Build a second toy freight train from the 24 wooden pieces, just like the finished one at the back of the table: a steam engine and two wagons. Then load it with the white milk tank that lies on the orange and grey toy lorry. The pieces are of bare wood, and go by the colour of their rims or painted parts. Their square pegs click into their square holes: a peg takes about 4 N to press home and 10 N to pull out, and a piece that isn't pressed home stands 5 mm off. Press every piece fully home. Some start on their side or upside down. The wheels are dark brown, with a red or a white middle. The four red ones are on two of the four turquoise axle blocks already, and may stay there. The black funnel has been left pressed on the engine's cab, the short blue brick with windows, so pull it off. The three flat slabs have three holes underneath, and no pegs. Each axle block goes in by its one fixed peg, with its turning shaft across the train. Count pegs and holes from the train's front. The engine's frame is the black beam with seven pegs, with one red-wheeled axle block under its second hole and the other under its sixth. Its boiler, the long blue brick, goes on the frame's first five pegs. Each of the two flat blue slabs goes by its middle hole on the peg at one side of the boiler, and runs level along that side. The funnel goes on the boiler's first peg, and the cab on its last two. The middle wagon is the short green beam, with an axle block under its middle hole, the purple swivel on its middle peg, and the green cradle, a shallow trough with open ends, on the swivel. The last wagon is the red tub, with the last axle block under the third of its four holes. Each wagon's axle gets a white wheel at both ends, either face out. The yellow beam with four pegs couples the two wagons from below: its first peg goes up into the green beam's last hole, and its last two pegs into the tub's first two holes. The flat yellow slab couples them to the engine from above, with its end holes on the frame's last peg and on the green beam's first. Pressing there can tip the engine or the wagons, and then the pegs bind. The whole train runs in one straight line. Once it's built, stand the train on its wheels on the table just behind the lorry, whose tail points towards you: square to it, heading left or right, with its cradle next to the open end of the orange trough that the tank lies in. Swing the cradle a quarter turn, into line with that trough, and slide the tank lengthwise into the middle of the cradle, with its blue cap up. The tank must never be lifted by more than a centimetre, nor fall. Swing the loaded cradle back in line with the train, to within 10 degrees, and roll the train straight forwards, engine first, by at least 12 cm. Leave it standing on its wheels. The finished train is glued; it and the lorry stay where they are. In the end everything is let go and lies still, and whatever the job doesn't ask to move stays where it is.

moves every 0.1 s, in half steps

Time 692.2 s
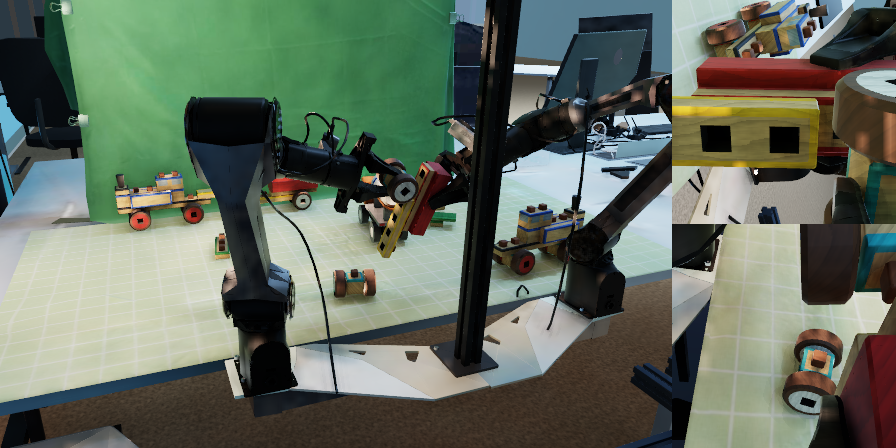C523 R541583482414547483470480593052 L527574474590527534533407486031

R497482498501500505490 L507514508
R497484498 L508510507
R497488498 L509506505
R497488498 L508502502
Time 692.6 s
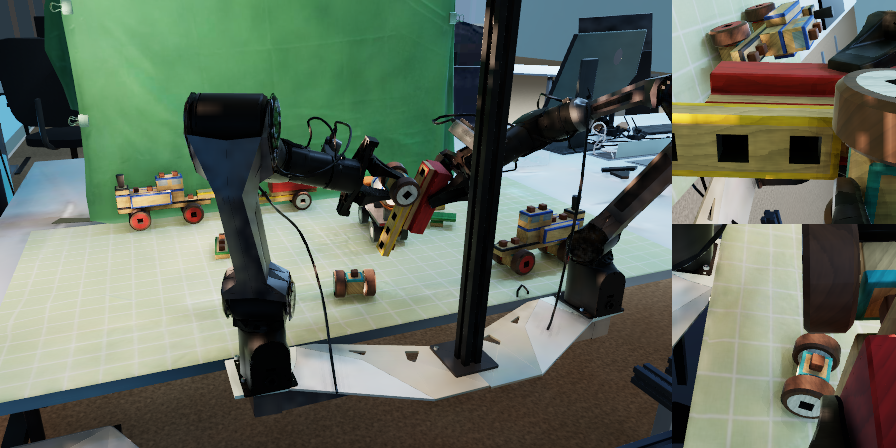C523 R541583482413547483470480593052 L528576475590527534533407487031

R497488498 L508502502
R497488501 L508502502
R497488501 L508502502
R497488498 L506500501
